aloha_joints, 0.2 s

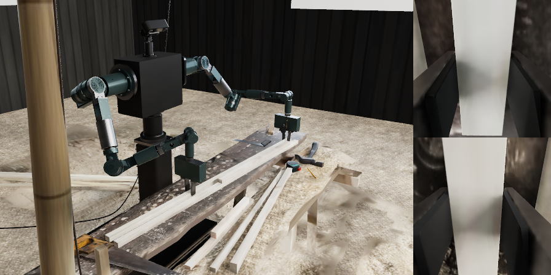R joints -64 77 47 -101 28 111 -37, 361 -170 15, 1 0 -100, 99 -11 1, 26. L joints -103 -49 94 -82 -41 94 97, 451 703 14, 1 -1 -100, -100 9 -1, 26. Camera 1331 -1483 870, -52 78 -34, 83 56 0
[-1.800, -0.861, 1.648, -1.433, -0.715, 1.638, 1.697, 0.33, -1.113, 1.350, 0.825, -1.758, 0.491, 1.929, -0.639, 0.33]

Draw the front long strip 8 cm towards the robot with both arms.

[-1.757, -0.854, 1.616, -1.476, -0.719, 1.647, 1.694, 0.00, -1.131, 1.345, 0.818, -1.791, 0.486, 1.939, -0.622, 0.00]
